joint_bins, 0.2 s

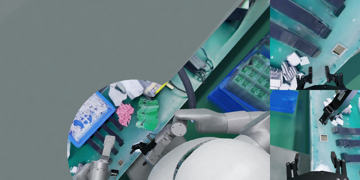R joints -7 33 -53 -117 -20 14 46, 127 96 57, -9 80 -59, 95 25 20, 71. L joints -74 70 124 -132 -105 48 46, 152 246 31, -6 3 -100, -64 -77 2, 29. Camera 184 81 1032, 21 -14 -97, -55 -83 0

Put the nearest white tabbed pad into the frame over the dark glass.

128 128 128 128 128 128 128 255 127 129 125 133 112 122 135 101
